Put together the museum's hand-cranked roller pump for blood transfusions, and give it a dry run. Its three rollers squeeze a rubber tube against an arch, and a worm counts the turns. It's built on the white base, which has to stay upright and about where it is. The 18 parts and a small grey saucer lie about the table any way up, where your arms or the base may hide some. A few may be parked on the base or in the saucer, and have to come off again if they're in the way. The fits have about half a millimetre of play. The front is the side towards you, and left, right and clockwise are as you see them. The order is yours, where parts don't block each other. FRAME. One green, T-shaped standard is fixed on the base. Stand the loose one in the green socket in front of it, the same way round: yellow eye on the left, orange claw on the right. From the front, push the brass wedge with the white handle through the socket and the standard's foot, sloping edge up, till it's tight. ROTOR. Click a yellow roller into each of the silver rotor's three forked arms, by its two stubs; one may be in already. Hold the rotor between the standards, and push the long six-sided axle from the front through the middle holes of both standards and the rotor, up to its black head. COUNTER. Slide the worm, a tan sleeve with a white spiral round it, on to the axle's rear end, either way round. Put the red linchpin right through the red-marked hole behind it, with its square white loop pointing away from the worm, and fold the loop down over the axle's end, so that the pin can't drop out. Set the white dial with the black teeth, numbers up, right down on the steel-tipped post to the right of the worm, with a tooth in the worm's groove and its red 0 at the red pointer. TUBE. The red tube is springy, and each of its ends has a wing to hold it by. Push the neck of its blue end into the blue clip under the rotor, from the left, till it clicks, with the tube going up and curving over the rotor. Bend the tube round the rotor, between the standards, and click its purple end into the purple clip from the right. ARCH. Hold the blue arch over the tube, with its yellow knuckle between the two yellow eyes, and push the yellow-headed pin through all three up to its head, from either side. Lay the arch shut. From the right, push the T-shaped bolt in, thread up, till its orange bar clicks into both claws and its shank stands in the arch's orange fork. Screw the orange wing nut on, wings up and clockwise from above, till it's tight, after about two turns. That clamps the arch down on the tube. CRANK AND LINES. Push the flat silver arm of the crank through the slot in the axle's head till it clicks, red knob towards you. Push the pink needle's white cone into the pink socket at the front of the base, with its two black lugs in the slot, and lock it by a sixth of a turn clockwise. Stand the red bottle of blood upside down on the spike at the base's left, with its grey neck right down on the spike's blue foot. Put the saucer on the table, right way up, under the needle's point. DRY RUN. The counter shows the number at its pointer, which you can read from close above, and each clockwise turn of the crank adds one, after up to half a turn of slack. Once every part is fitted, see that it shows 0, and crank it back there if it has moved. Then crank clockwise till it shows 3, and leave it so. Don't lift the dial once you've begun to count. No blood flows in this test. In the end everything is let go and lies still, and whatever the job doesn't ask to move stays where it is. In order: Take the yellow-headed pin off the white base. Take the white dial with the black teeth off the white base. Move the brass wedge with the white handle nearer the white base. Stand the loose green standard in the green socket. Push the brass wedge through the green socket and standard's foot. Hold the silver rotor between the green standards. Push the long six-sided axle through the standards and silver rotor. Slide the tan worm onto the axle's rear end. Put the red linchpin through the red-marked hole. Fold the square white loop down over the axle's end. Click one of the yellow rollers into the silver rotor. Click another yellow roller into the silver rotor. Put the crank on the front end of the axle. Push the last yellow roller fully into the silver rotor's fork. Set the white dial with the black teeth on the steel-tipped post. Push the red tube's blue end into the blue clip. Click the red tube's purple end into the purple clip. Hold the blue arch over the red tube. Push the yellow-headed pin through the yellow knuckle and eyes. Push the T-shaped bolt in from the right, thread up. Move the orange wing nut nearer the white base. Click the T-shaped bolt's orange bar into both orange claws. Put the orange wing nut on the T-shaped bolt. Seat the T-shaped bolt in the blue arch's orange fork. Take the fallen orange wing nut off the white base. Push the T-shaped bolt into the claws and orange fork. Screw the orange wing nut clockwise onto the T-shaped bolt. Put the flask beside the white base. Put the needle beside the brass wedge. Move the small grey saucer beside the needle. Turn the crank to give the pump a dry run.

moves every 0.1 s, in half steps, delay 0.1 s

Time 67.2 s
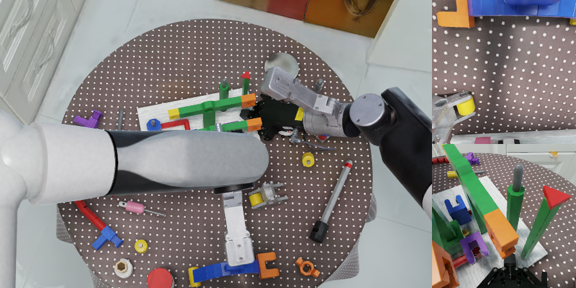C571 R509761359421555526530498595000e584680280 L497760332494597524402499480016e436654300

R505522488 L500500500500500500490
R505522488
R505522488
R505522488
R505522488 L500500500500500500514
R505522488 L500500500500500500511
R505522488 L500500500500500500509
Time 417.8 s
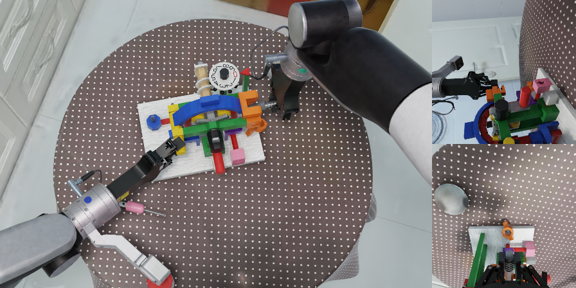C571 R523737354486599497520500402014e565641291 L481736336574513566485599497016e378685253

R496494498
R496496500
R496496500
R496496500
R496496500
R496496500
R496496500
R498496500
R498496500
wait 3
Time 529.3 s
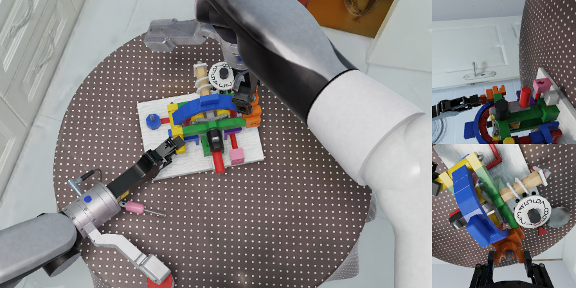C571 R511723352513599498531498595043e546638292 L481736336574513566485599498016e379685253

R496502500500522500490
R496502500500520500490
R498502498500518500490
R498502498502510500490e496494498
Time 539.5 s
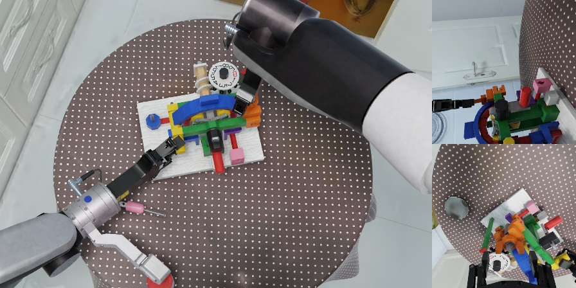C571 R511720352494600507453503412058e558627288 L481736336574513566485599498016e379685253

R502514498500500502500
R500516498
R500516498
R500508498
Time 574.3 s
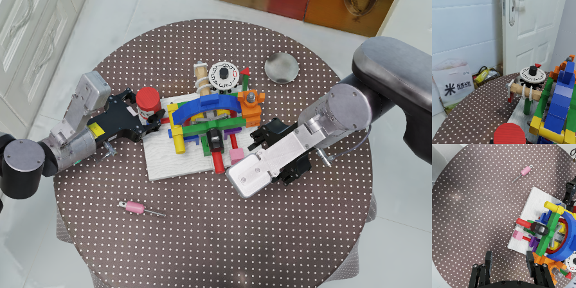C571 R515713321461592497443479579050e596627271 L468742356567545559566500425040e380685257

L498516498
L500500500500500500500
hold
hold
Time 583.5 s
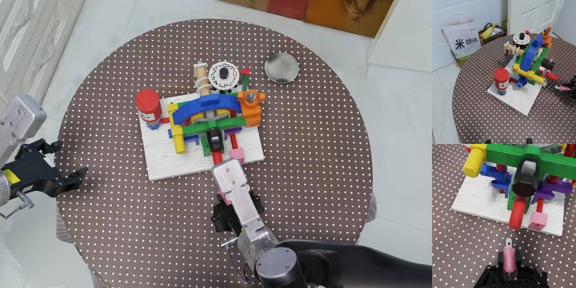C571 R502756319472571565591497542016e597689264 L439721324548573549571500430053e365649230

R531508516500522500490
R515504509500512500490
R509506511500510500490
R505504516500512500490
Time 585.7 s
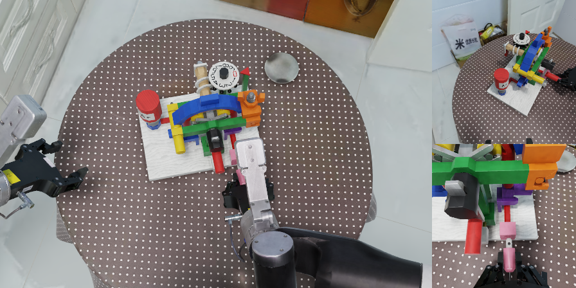C571 R509759328486570570598501519016e593694263 L439721324548573549571500430053e365649230

R497496510
R497498514
R497498516
R499498518
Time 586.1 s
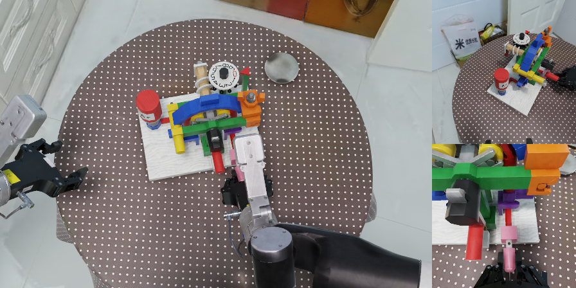C571 R508759330486570570598501519016e593694264 L439721324548573549571500430053e365649230

R499498514
R499498512
R499498508
R500498506
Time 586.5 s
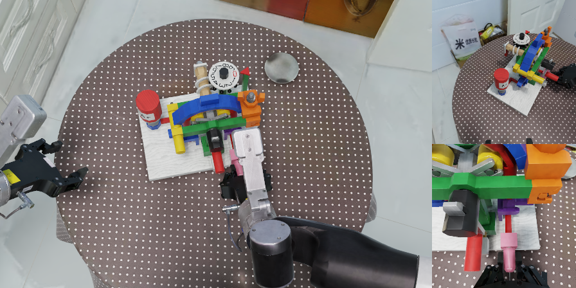C571 R508759332486570570598501519016e592694264 L439721324548573549571500430053e365649230

R500498504
R500498504
R500498504
R500498504
R500498504
hold
R500498504497500514490
R500500504494500528490
R502500502494500534490
R504500500494500536490
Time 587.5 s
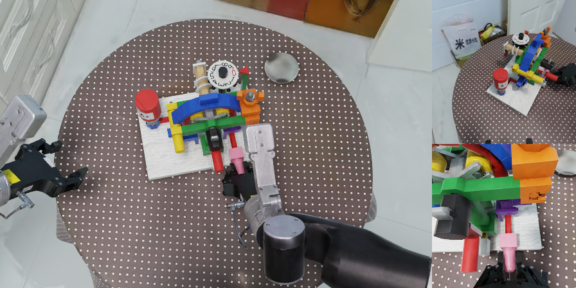C571 R507759333477570568597514519016e595693262 L439721324548573549571500430053e365649230

R504500500492500537490
R504500500492500535490
R504500500494500534490
R504500500494500534490
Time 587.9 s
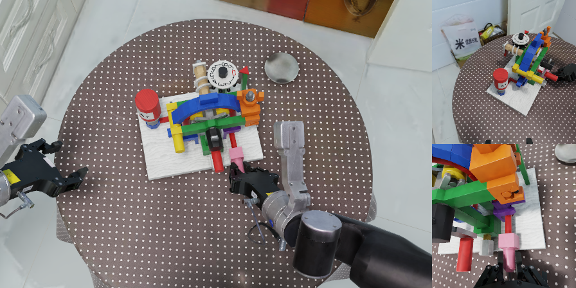C571 R507759333458565564590540518016e602691256 L439721324548573549571500430053e365649230

R504500500492502535490
R504500500492502535490e512510467
R504500500494500534490e508512469
R504502500494500534490
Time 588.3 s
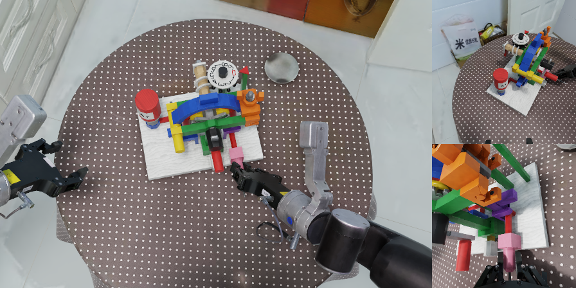C571 R507759333443555561577562516016e605692250 L439721324548573549571500430053e365649230

R504502500494500534490
R504500500492502535490
R504502500492502535490
R504502500494500534490
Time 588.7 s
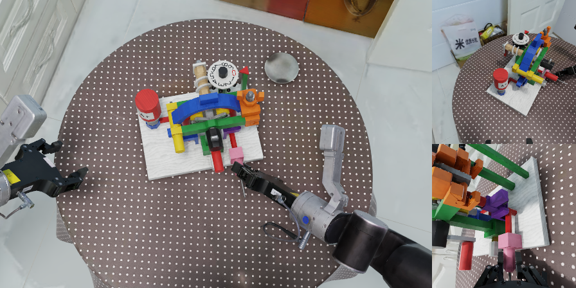C571 R507759333430542558558581512016e605694247 L439721324548573549571500430053e365649230

R502502500497500518490
hold
hold
hold
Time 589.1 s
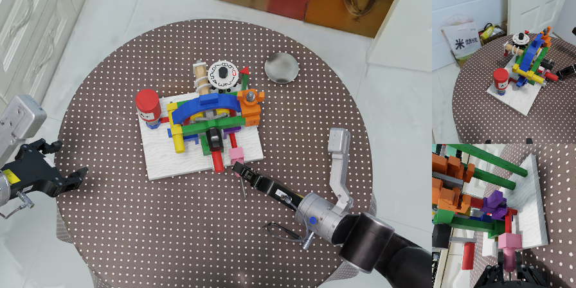C571 R507759333426534558548587510016e604695246 L439721324548573549571500430053e365649230

R502500500500500500514
R502500500500500500512
R502500500500500500510
hold
hold
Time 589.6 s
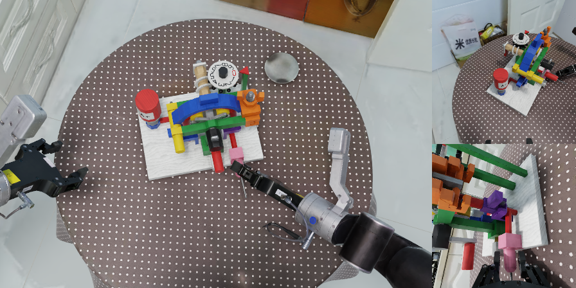C571 R507759333426534558548587510027e605695245 L439721324548573549571500430053e365649230

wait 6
R515492487
R532484474
R558480470501498490500
R574478473501494480500
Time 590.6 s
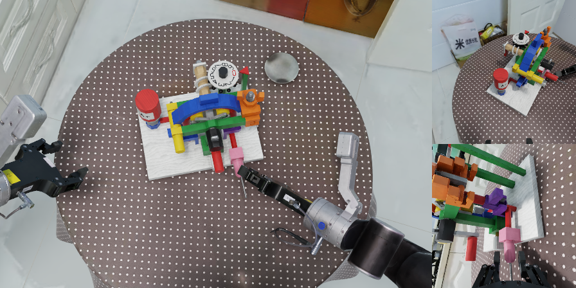C571 R510757330426534557548587510027e607693243 L439721324548573549571500430053e365649230

R576476523505486458540
R571474571508480439540
R550460615512480435531
R539460632514480437512
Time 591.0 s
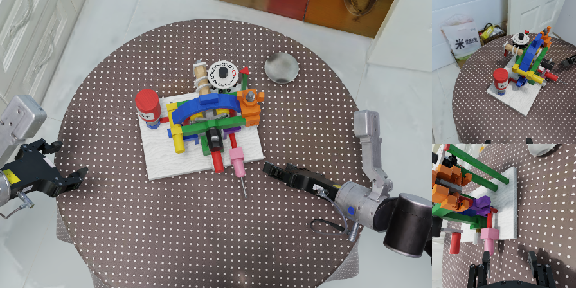C571 R525755331433555550570570517057e613682243 L439721324548573549571500430053e365649230

R523456637512476439500e444504600
R525460637510478437500e431498607
R507470636510480443500
R495484631511480447500
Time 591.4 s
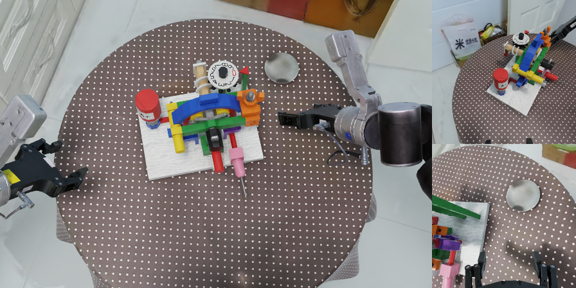C571 R534751356458579545590529533068e604681261 L439721324548573549571500430053e365649230

R478498598508486463500
R470504568505492478500
R482508531501496490500
R489500511
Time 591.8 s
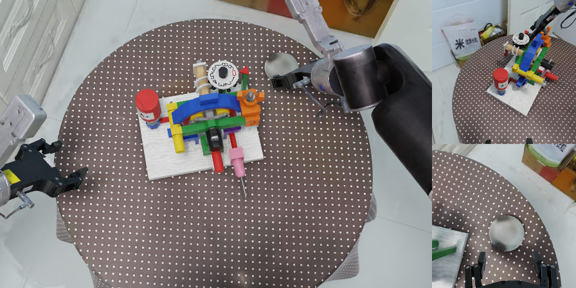C571 R533751377477586546591501542068e586678279 L439721324548573549571500430053e365649230

hold
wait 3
R493518513
R489534521500498498500
R487532515
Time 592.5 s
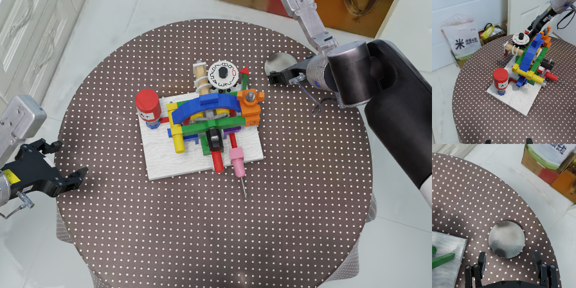C571 R532753379478586546590500543068e583678281 L439721324548573549571500430053e365649230

R489524513
R493522514
R493522511
R494516506
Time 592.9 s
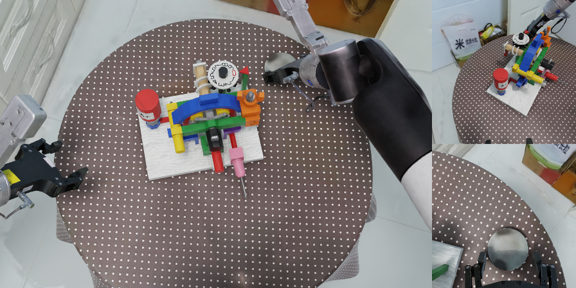C571 R530758382478586546590500544068e577679283 L439721324548573549571500430053e365649230

R494514504
R496516504
R494516504
R494516504
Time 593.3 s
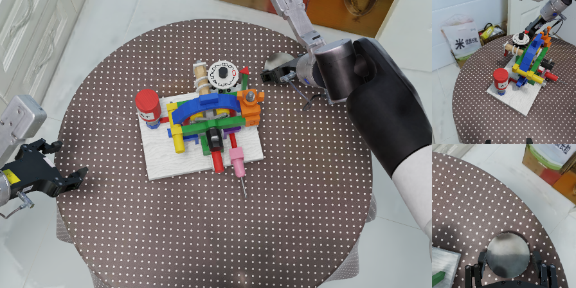C571 R529761384478586546590500543068e574679285 L439721324548573549571500430053e365649230

R494516504
R498512500498500498460
R500506498498500498460
R500504496500500500460
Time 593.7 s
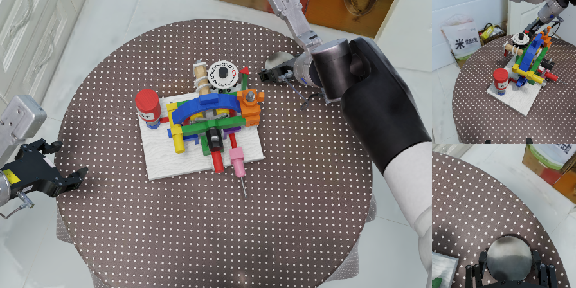C571 R529763385478586546590500543066e571680285 L439721324548573549571500430053e365649230

R500504496500500500460
R500504498498500500460
R502504498
R502504496
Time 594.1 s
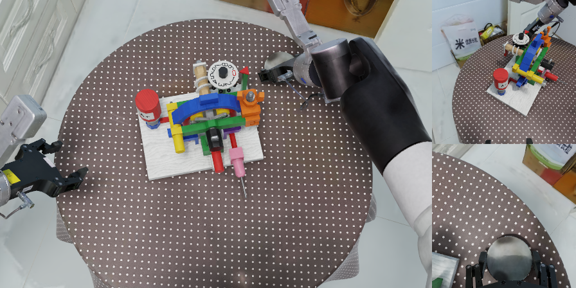C571 R528763385478586546590500544066e571680285 L439721324548573549571500430053e365649230

R502504496
R502504496
R502504498
R502504498
R502504496
R502504496
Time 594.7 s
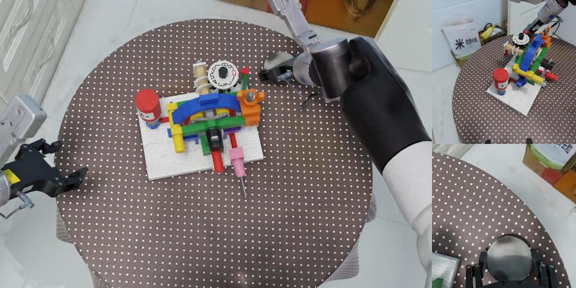C571 R528763385478586545590500544066e571680285 L439721324548573549571500430053e365649230

R502504496
R504504498
R504504498
R504504498
R504504498
R504504498
R502504498
R502504498
R504480496
R504458494
R508448465502488502490
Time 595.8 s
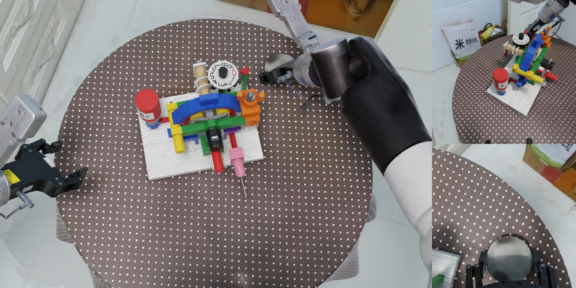C571 R529761384479587544590500544066e574679285 L439721324548573549571500430053e365649230

R514452433502474502490
R523476400502466500490
R517486387502460500490
R502498378500456500490
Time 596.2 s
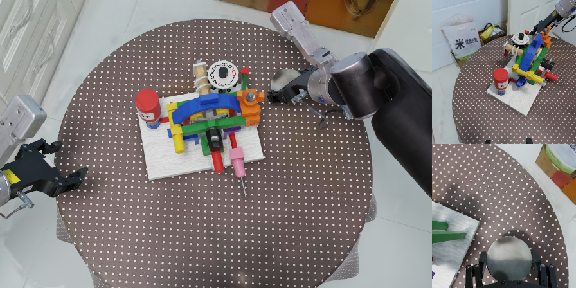C571 R530755372472587541582499557066e588676279 L439721324548573549571500430053e365649230

R494500378500456500490e567488445
R488500379500456500490e557492446
R486502377498456502490
R486504379500458502490
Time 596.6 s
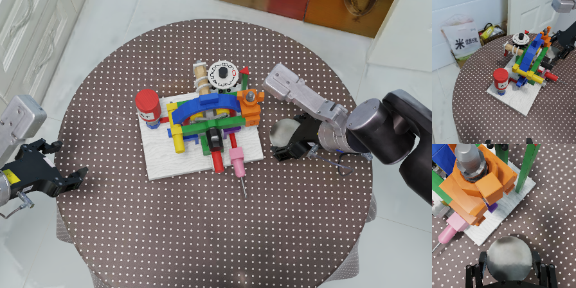C571 R529755343459587528556499583066e603672267 L439721324548573549571500430053e365649230

R486504385500460500490
R480510405500472500490
R471514426500484502490
R473514450500492502490
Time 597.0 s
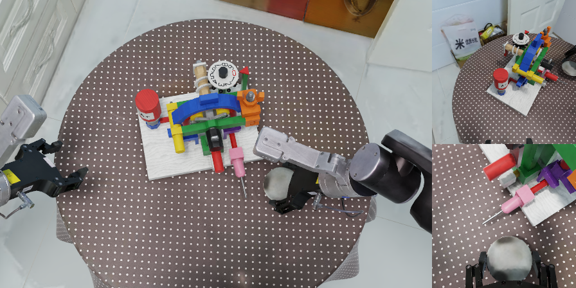C571 R525758322454587517534500594066e609670261 L439721324548573549571500430053e365649230

R480512467
R489504487
R495500492
R498496500e502508494
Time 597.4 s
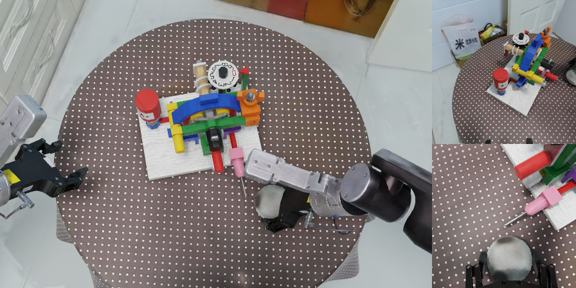C571 R522760316453587516532500595066e610671259 L439721324548573549571500430053e365649230

hold
R496496500
hold
R498496500
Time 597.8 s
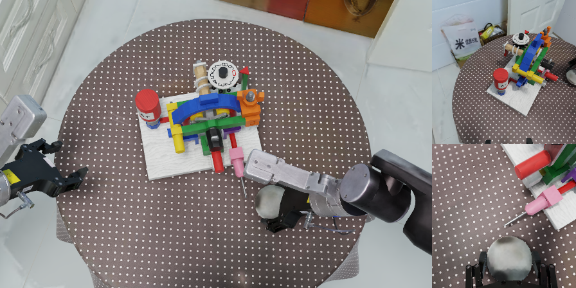C571 R522760316453587516532500595066e610672259 L439721324548573549571500430053e365649230

hold
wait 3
R484508501498500500490
R468516502496500498490
R458514505
